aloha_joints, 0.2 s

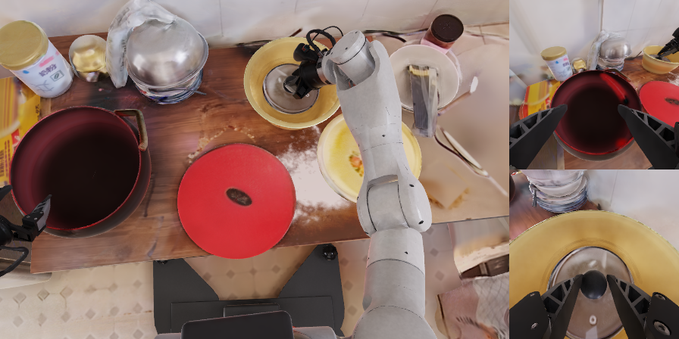R joints -30 -68 58 -44 -12 36 68, 630 -178 97, 33 45 -83, 80 -61 -1, 40. L joints 131 -43 -153 -122 -37 53 -48, 349 413 239, 75 -28 -60, -35 -94 0, 82. Camera 113 -24 1032, 29 -3 -96, -10 -99 0
[2.293, -0.756, -2.663, -2.125, -0.649, 0.924, -0.844, 1.00, -0.521, -1.185, 1.013, -0.771, -0.214, 0.632, 1.184, 0.48]

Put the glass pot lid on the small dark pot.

[2.293, -0.756, -2.663, -2.125, -0.649, 0.924, -0.844, 1.00, -0.510, -1.173, 1.010, -0.802, -0.217, 0.659, 1.203, 0.00]
